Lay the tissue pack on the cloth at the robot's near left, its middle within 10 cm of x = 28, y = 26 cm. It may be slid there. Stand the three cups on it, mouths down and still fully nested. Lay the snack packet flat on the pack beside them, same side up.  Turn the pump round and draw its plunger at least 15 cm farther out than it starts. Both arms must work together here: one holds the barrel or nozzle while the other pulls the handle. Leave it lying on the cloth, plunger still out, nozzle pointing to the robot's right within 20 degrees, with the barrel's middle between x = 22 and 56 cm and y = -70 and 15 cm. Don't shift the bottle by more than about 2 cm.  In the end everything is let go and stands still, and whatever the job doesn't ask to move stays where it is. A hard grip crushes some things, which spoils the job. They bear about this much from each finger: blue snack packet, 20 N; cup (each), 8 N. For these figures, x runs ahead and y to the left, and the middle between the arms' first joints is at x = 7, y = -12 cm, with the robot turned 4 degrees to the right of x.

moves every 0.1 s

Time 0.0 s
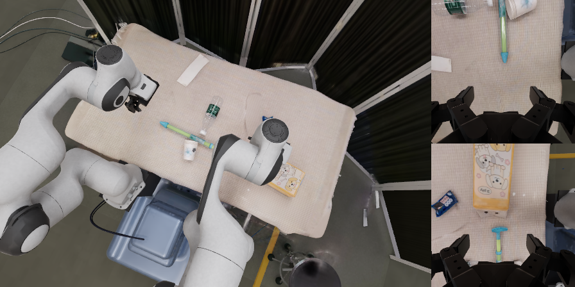C578 R536732285500600497455498411085e485647180 L427731341499600501453500412085e373647235

R506502497500500501475 L508502496499500500475
R512505494499501502475 L516504493499500500475
R529512486499501504480 L538510483497500499478
R545519478498501506489 L557516475495500499488
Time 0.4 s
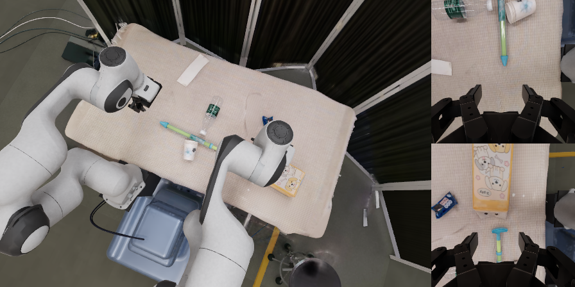C578 R540733283498600498454497411061e486646181 L431732338500600500452500412061e373646236

R560527472497502507500 L573521469493500499500
R567532469496502508500 L581525467492499499500
R569535469495502509500 L584526468491499500500
R569535470495501509500 L584527469491499500500
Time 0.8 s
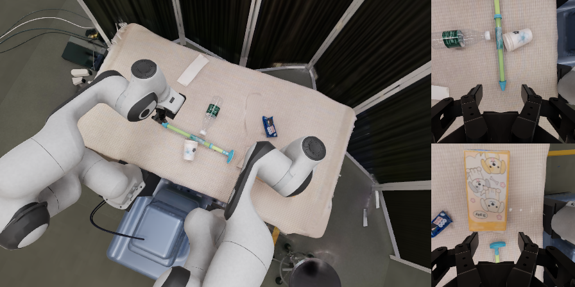C578 R558741273490599496452492413060e490643187 L453738327501600494451496413060e377643243

R569537472495501509500 L584528470491499500500
R570539473495501509500 L584529470491498499500
R569542473494501508500 L584530470490498499500
R569544473494501508500 L585532470490498499500
